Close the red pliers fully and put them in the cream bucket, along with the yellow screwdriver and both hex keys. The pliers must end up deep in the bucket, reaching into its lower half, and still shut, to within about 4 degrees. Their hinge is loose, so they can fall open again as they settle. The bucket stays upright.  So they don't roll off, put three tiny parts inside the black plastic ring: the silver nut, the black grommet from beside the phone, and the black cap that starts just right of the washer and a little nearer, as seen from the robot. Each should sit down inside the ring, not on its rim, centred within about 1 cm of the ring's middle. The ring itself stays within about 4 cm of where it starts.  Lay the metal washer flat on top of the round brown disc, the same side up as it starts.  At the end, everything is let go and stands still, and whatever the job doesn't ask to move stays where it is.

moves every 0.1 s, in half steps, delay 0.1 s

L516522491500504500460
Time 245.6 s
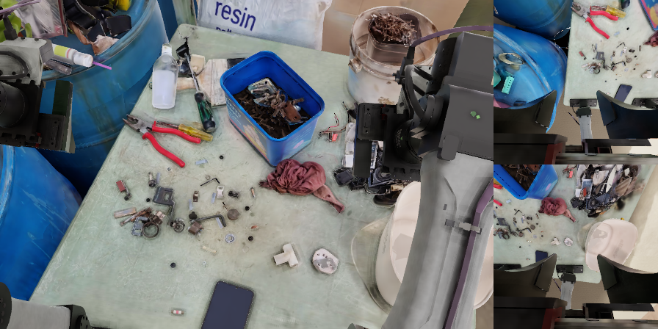C560 R556627319506589545599499490087 L419629333505590543599501487087

L533546480500508502460
L543558470500510502460
L550548468506512502476
L545538474512510503483
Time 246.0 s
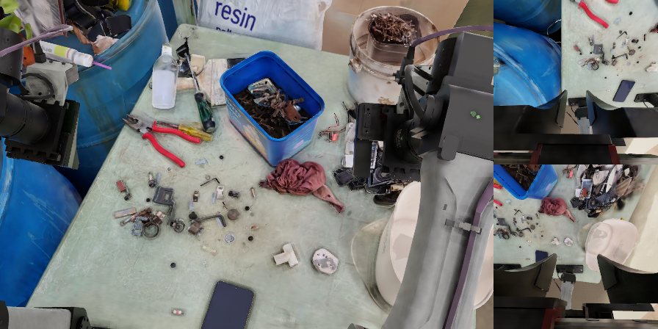C560 R556627319506589545599499490087 L425640329508593537598500479029

L545542474510510500495
L545548476508508500500
L545550476508508500500
L547552476508508500500
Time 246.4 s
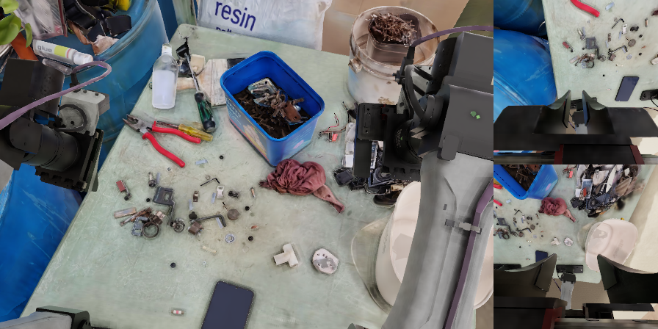C560 R556627319506589545599499490087 L434651323511593535596500470024

L545550478508508500500
L545550478508508500500
L545552480508508500500
L545552478508508498500
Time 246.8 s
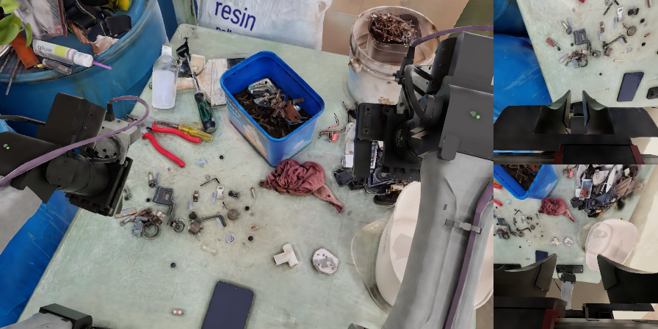C560 R556627319506589545599499490087 L442662318513594532592500462024

L545552480508508498500
L545552480508508498500
L530530491510502498500
L530532491508502498500
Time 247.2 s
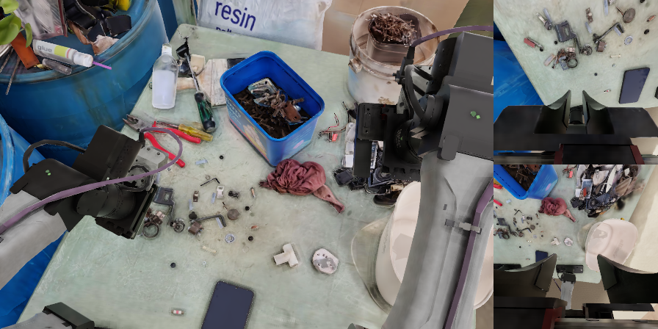C560 R556627319506589545599499490087 L449673313515594529589500454024

L535536490508502496500
L543554480506508498500
L531536485506504498500
L530534493506502498500
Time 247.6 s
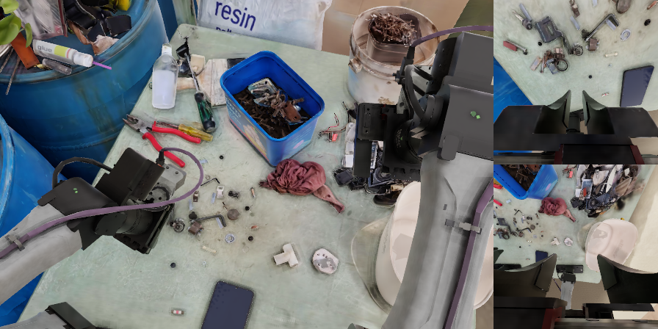C560 R556627319506589545599499490087 L455681309517594528585500448024

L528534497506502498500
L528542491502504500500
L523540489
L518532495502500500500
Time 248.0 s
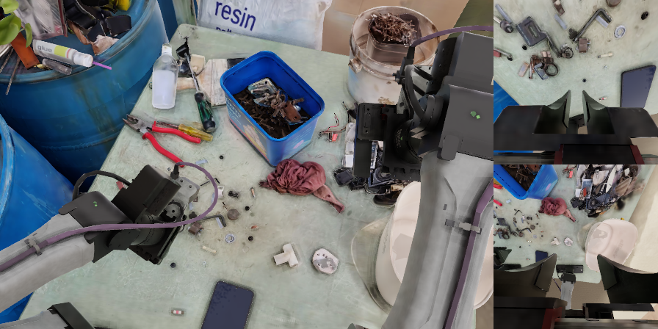C560 R556627319506589545599499490087 L459686307519594528583500445024

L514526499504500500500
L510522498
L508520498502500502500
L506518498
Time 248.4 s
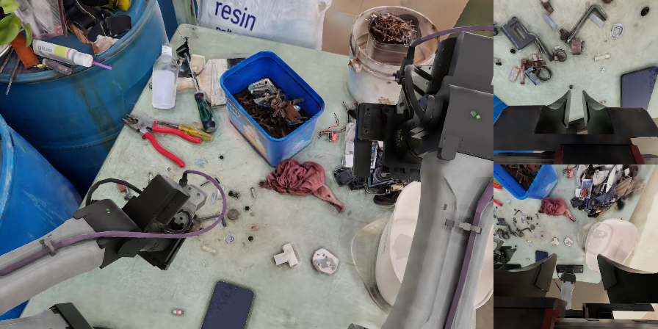C560 R556627319506589545599499490087 L461690306520594528582500443024

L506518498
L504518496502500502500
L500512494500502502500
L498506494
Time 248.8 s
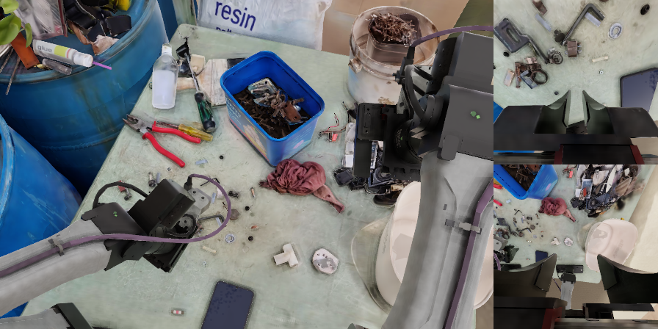C560 R556627319506589545599499490087 L463692306520594528581500442024

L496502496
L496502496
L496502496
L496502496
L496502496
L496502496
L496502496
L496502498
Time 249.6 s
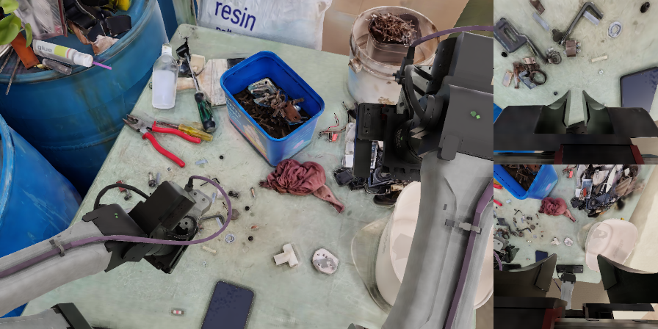C560 R556627319506589545599499490087 L463693305520594528581500441024

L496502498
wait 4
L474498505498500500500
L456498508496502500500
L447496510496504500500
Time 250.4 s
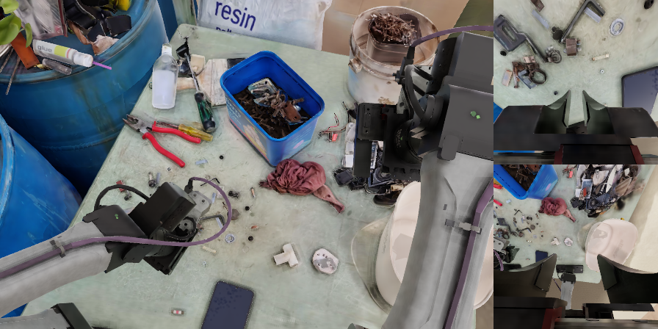C560 R556627319506589545599499490087 L460694306518594528582501443024

L454492506496508498500
L466494498496512496500
L470496495494512496500
L474498493494512498500
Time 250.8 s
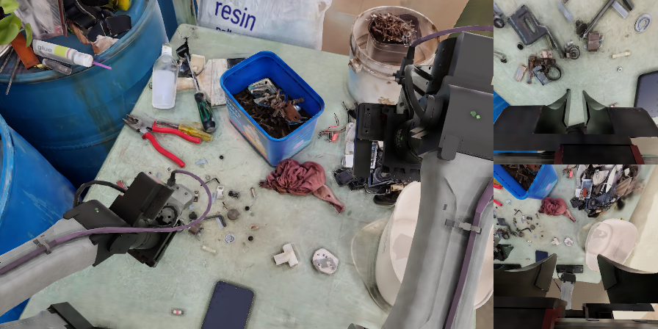C560 R556627319506589545599499490087 L453693309518594528583501444024

L480496493496510498500
L482496493496510496500
L482496493496508496500
L486496493496508496500
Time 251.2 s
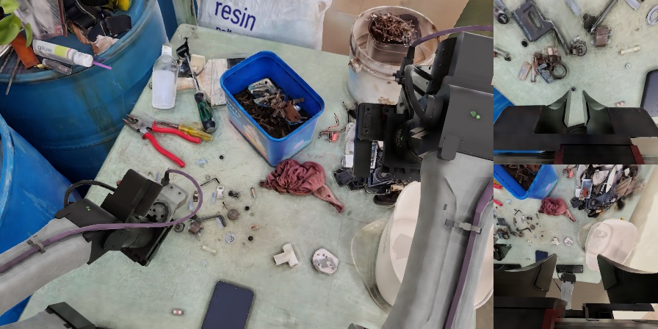C560 R556627319506589545599499490087 L450694309518594528582501443024

L494494494498506496500
L498494496500504498500
L500492496
L498494496
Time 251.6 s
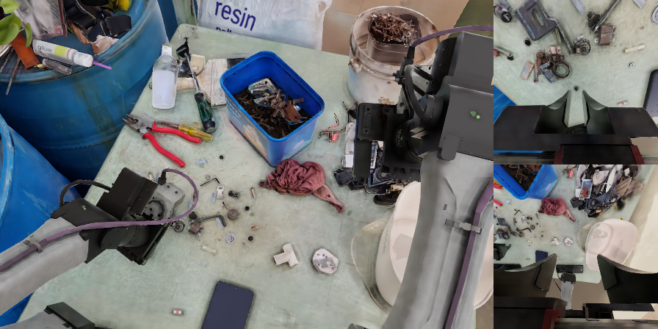C560 R556627319506589545599499490087 L449694310518594528582502442024

L498494496
L500494496
L500494496
L500494496
L500494496
L500492496
L500494496
L500494496
L500494496
L500494496
L500494496
L500504498500504496500
L500514500500504496500
L500520500500504496500
L506518508502504494500
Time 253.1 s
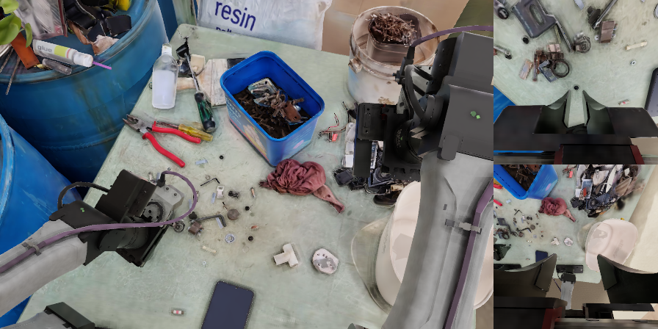C560 R556627319506589545599499490087 L448695308518595527581501442024

L511512515504504492500
L509512512504502494500
L508516508502500496500
L504518504500500498500
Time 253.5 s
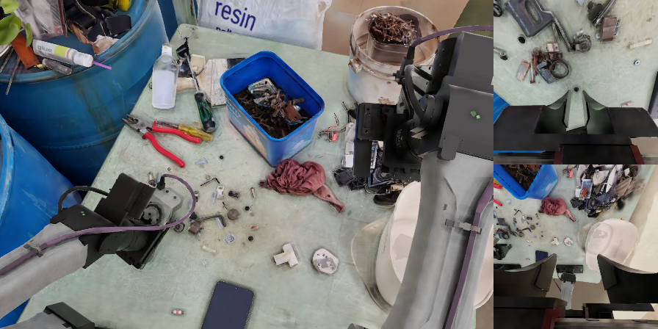C560 R556627319506589545599499490087 L448697308519594528581501441024

L504514504
L506510506
L506508508
L506506508
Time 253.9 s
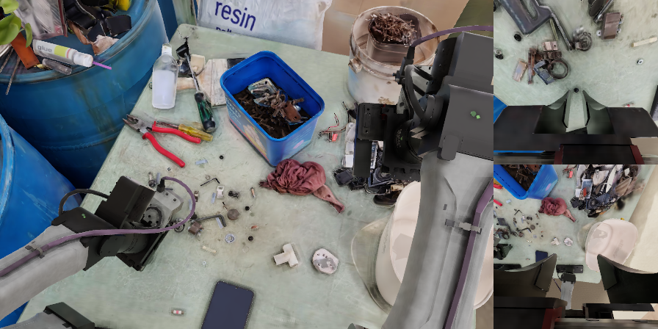C560 R556627319506589545599499490087 L448698308519594528581501441024

L506506506
L506506506
L506506506
L506506506
L506506506
L506506506
L504506506
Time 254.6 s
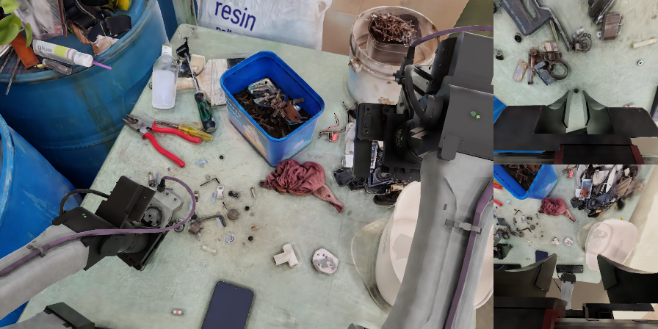C560 R556627319506589545599499490087 L448698308519594527581501441024

L504504504
L504502504
L504502504
L504504504
L504502504
L504502504
L504502504
L504502504
L504504504
L504502504
L504502506500500500494
L506502506500500500494
L504502508500498500488
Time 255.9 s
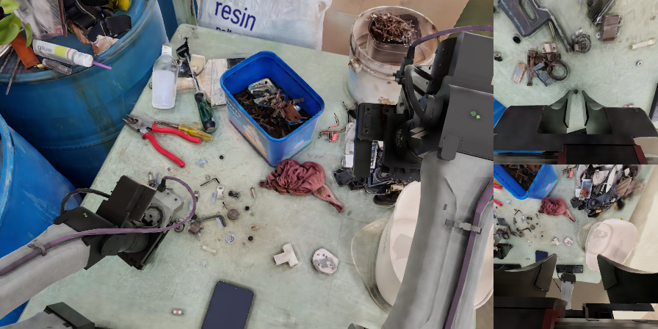C560 R556627319506589545599499490087 L449698308520594527580500441019

L502502508500498500490
L500502506500498502491
L498502504500498502494
L496502504500498502494
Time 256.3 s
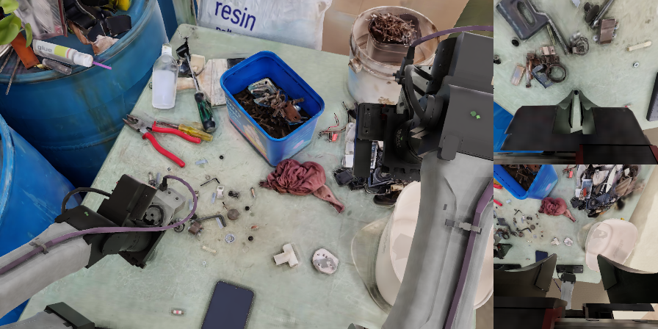C560 R556627319506589545599499490087 L449698309521594527580499440009

L496502504500498502495
L496502506502498504504
L496502506
L496502506
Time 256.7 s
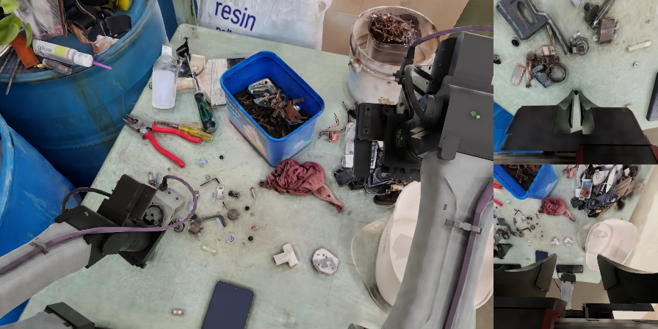C560 R556627319506589545599499490087 L449698309521594527580499440009

L496502504
L496502504
L498502504
L496502504
L496464504
L496428502500498504500
L495410530498500502500
L491404554500502500500
L485448559
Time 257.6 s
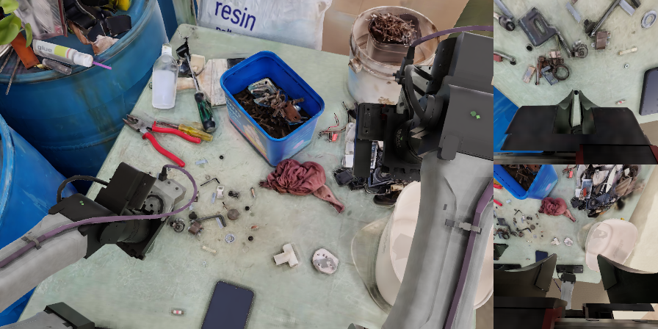C560 R556627319506589545599499490087 L450687315522593530581500442009

L486492543494506504500
L491514530492508504500
L497508530498506500500
L504494532504504496500
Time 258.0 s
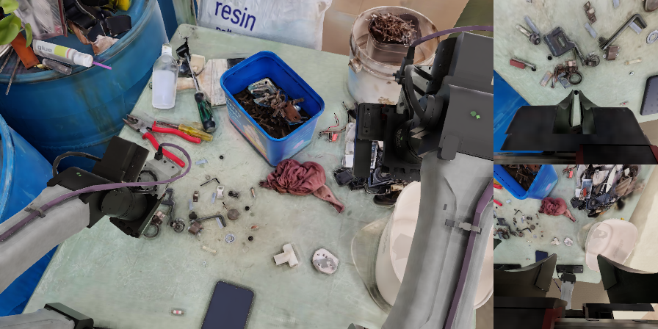C560 R556627319506589545599499490087 L447690320519595524581499441009

L508494532508504494500
L509496530508504496500
L507502526506504496500
L505506522
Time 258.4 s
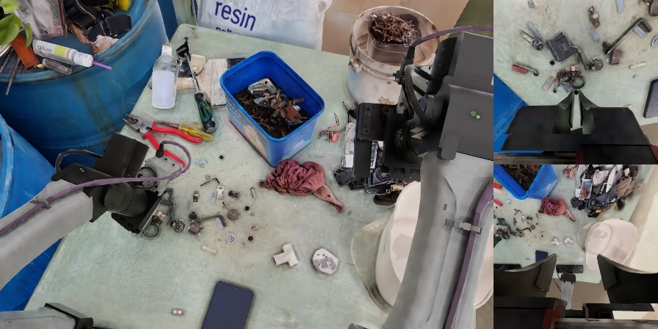C560 R556627319506589545599499490087 L447691323520595526580499440009

L503506518
L503508516
L502508510
L500506504500498500500
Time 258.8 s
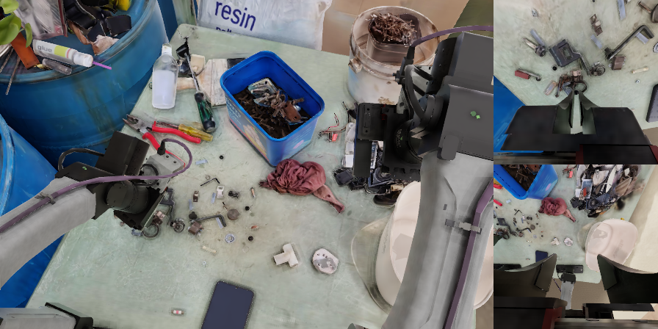C560 R556627319506589545599499490087 L448692326521594527580499440009

L496502498498496502500
L496500498
L496502496
L496500496
L496500496
L496500498
L496500498
L496500498
L496500498
L496500498
L496500498
L496498498
L496498498
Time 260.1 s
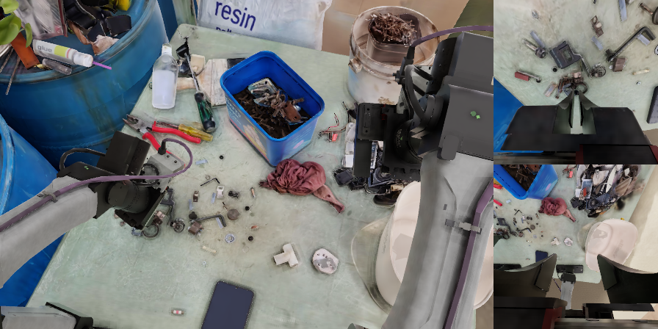C560 R556627319506589545599499490087 L448693326521594527580499440009

L496498498
L498504496
L498510496
L500516494
L500522494
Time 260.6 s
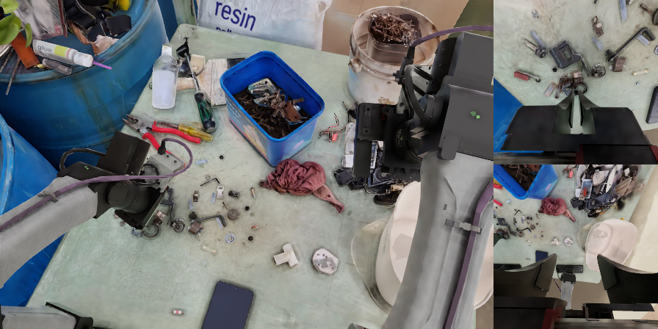C560 R556627319506589545599499490087 L448694325521594526581499441009

L502522494
L502514500
L502506504
L502504504
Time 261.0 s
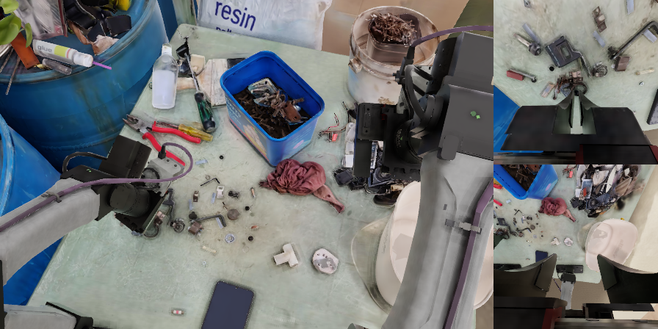C560 R556627319506589545599499490087 L448695324520595525581498441009

L504504502
L502504502
L502504502
L502504502
L502504502
L502504502
L502504502
L502504502
L502504502
L500504500
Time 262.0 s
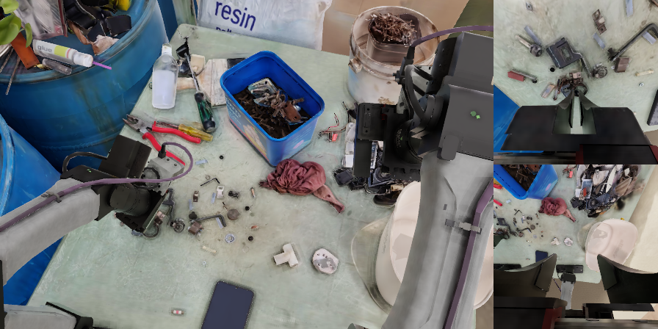C560 R556627319506589545599499490087 L448695325521594526581499442009

hold
hold
hold
hold
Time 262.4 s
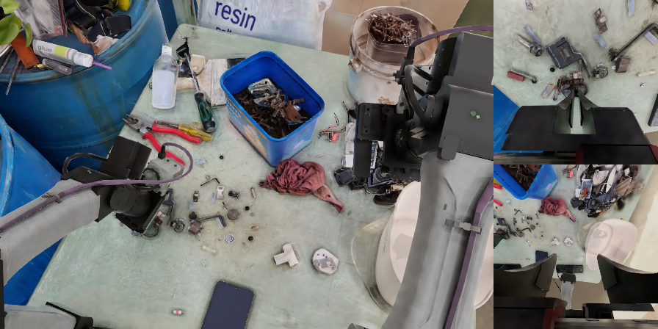C560 R556627319506589545599499490087 L447696325520594526581499442009

hold
hold
L502500500502502500514
L502498500502502500507
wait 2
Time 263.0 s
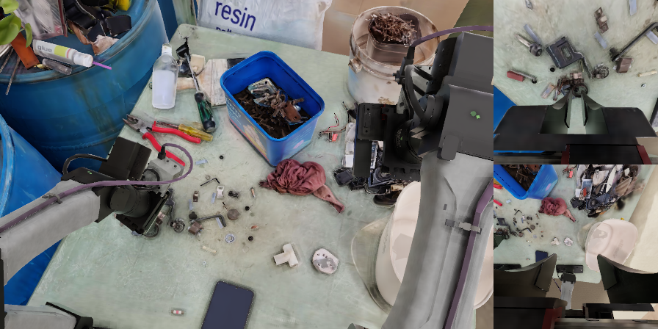C560 R556627319506589545599499490087 L447696325520594527581499442016

L502496502
L502496502
hold
hold
L502496502
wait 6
L508456500500498502508
L514414497500496504508
L542414496500498502505
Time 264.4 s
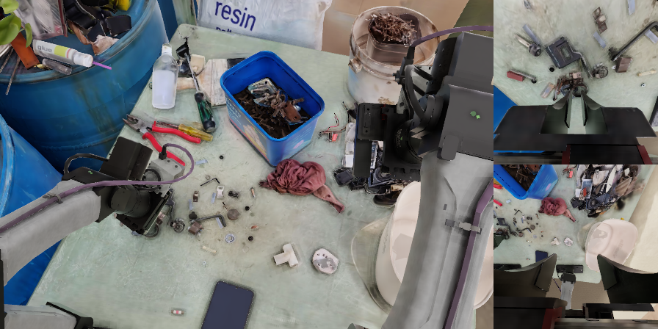C560 R556627319506589545599499490087 L449693325519594526580500440024

L561436489
L563474473492496504500
L563496473490492506500
L569502485492490504500
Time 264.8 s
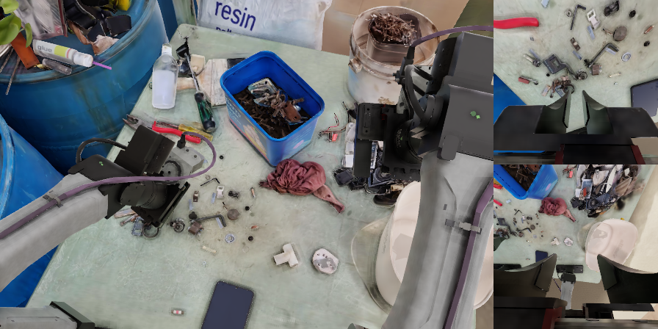C560 R556627319506589545599499490087 L461684324522593529578501437024

L576504496496490502500
L552502500496490502500
L556502503498490502500
L566502503498490502500
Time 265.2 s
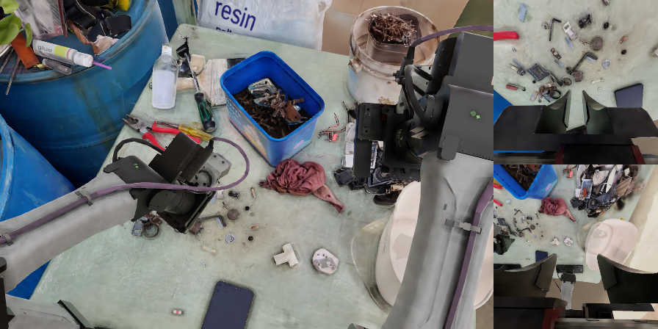C560 R556627319506589545599499490087 L472684322522594528577501437024

L580502500498494502500
L584506494496494502500
L580506494496492504500
L572508493496492506500
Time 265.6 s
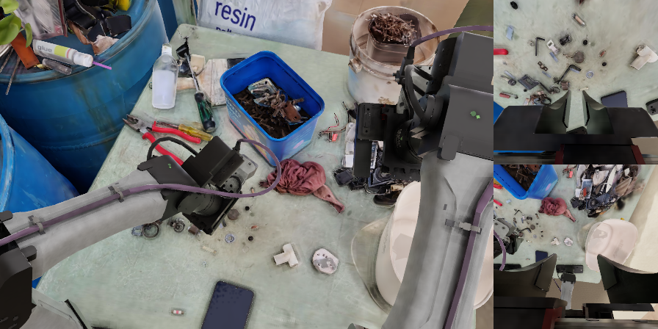C560 R556627319506589545599499490087 L487684321523593527576500435024

L566516495496492506500
L554522497496492506500
L544526498498492506500
L538524502498492504500
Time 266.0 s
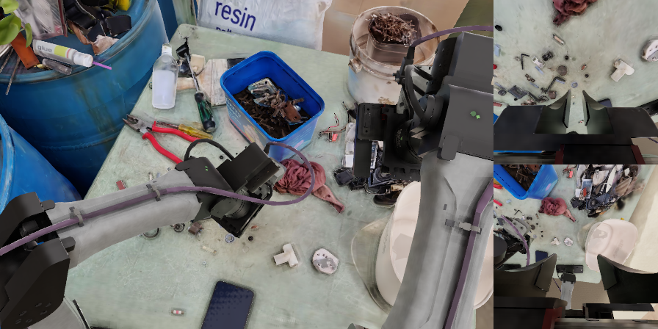C560 R556627319506589545599499490087 L498686320523594527575500434024

L526516505500492502500
L520520507500494502500
L516524509500494502500
L518528509
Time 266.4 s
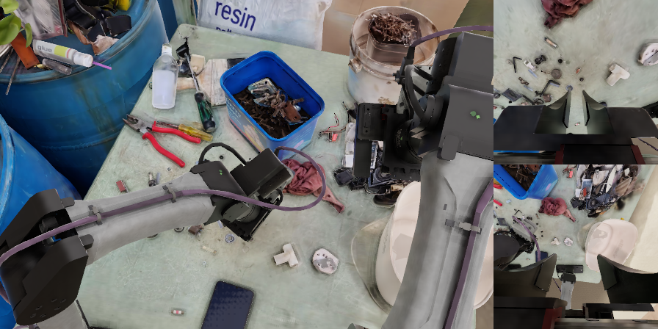C560 R556627319506589545599499490087 L500688319522594526575501434024

L518530507
L518526507
L516526507
L514528507
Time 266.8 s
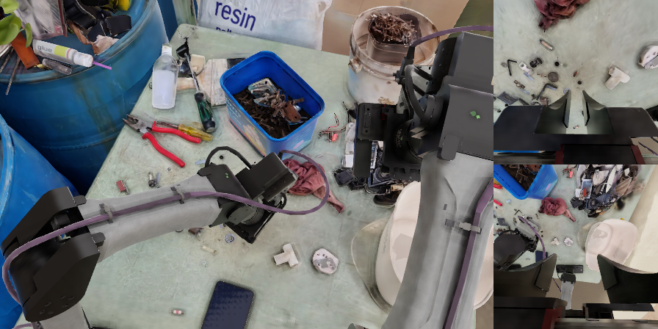C560 R556627319506589545599499490087 L502690319523594526575500434024

L508524506498498502500
L502520504
L500516504
L500516504
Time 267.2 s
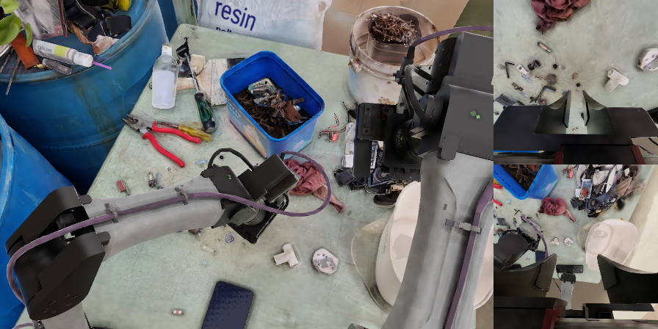C560 R556627319506589545599499490087 L503691319523594527575500434024

L500516504
L500516504
L500516504
L500514504
L502510504
L504502502
L504496502
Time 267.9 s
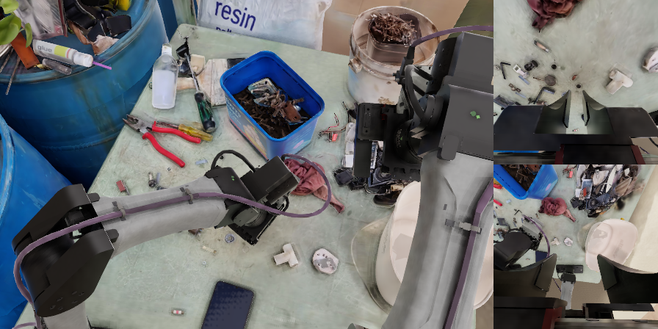C560 R556627319506589545599499490087 L503694319521595525575501434024

L504496504
L504496504
L504496502
L504496502
L504496502
L504496502
L504496502
L504496502
L510504500
L514512499500500496500
L516518499
L514520497
L512520493498498496500
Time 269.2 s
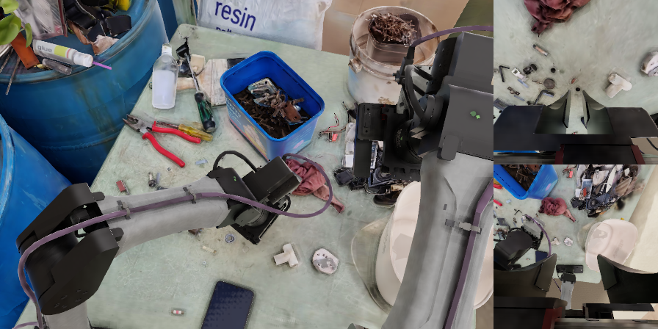C560 R556627319506589545599499490087 L504695320522594526576500435024

L504520490498500500500
L496520490
L486524489496502506500
L485524487496502506500
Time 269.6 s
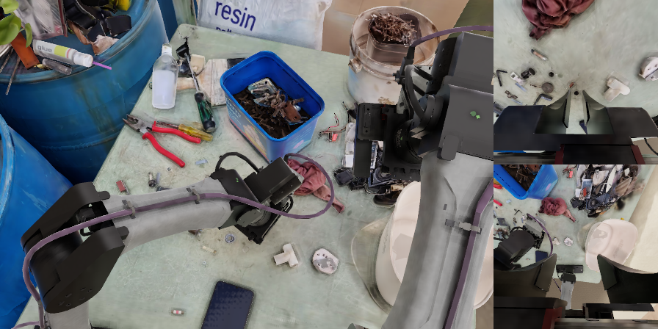C560 R556627319506589545599499490087 L506696321524593527576500435024

L485522487496502506500
L485520487496502506500
L487518487496502506500
L487518487496502506500
L487518487496502506500
L487516487
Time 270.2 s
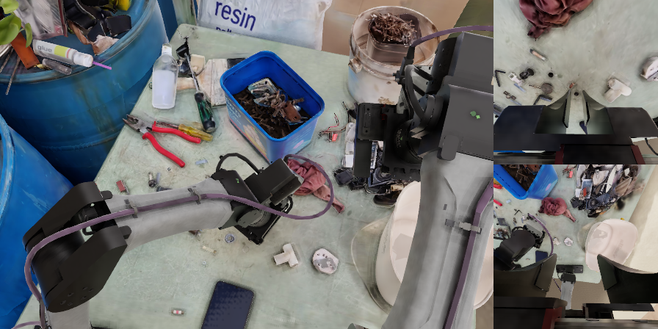C560 R556627319506589545599499490087 L506697321523594527576500435024

L487516487
L489514487
L488514489
L488512489
L488512489
L488512489
L488512489
L488512489
L490510490
L494506494
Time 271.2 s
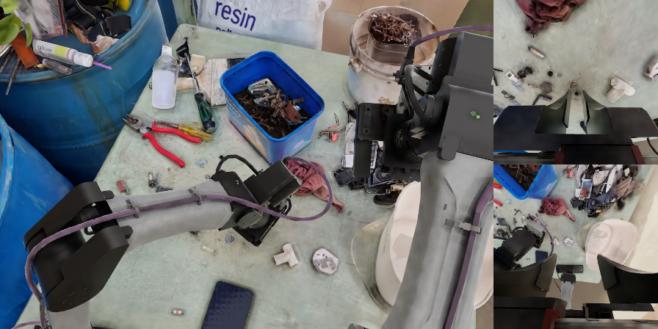C560 R556627319506589545599499490087 L504698320521594526576500435024

L498504496
L500502496
L500502496
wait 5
L498500496500500500494
L498500496500500500494
L498500496500500500488
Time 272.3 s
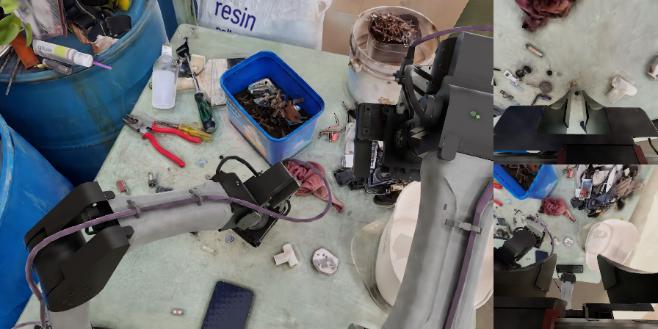C560 R556627319506589545599499490087 L504699319521594525576500435018

L496500498500500500490
L494500500500498500491
L492500502500498500494
L492500502500498502495
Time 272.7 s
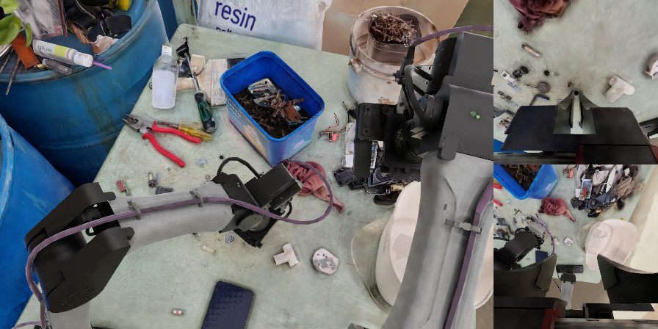C560 R556627319506589545599499490087 L505699319522594525575500434009

L492500504500498502495
L492500502500498502504
L492500502
L492500502
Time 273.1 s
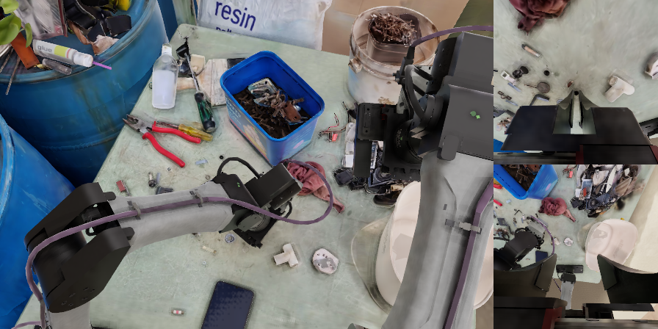C560 R556627319506589545599499490087 L505699319522594525575500434009

L492500504
L492500502
L492500502
L492500502
L490460502
L486422503
L462408504
L445400509500500496500
L440408509502500492500
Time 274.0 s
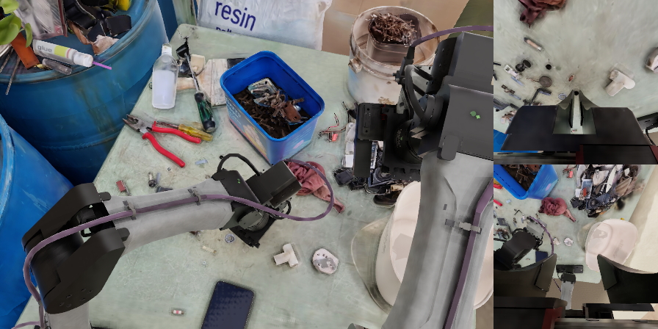C560 R556627319506589545599499490087 L502693318519595523575501434009

L421434514502500494500
L409464510502500496500
L408478508502500496500
L411476512504500494500
